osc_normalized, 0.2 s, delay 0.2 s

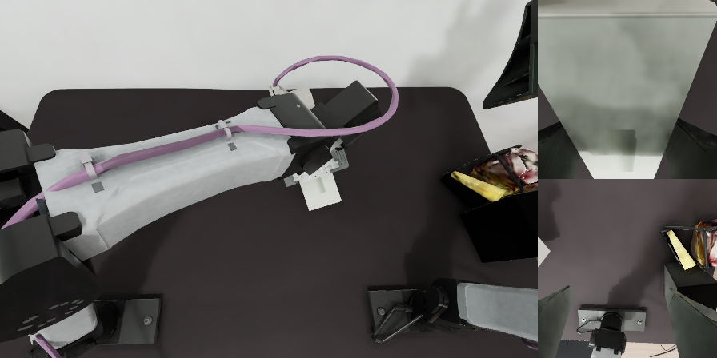R 274 -349 303, 44 2 -90, 1 -100 -2, 87. L 275 -102 96, 48 -18 -86, 19 -93 30, 68. Camera 55 4 557, 39 -3 -92, -3 -100 2

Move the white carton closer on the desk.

[0.000, 0.000, 0.000, 0.000, 0.000, 0.000, -1.00, 0.093, 0.082, 0.007, -0.023, -0.238, -0.175, -0.44]
